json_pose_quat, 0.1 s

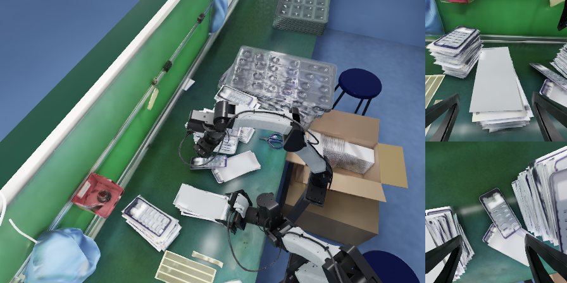R 464 -85 188, 27 -6 -96, -17 -99 2, 84. L 319 100 134, 94 -1 -35, 1 -100 6, 97. Camera 221 440 1075, 22 -52 -83, -92 -39 0
{"right": {"position": [0.464, -0.085, 0.188], "rotation": [0.021, 0.987, -0.083, 0.137], "gripper": 0.084}, "left": {"position": [0.319, 0.100, 0.134], "rotation": [0.021, 0.821, 0.023, 0.571], "gripper": 0.097}}

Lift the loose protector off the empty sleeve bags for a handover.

{"right": {"position": [0.479, -0.075, 0.163], "rotation": [-0.001, 0.993, 0.007, 0.120], "gripper": 0.085}, "left": {"position": [0.296, 0.103, 0.158], "rotation": [0.008, 0.842, 0.028, 0.539], "gripper": 0.098}}
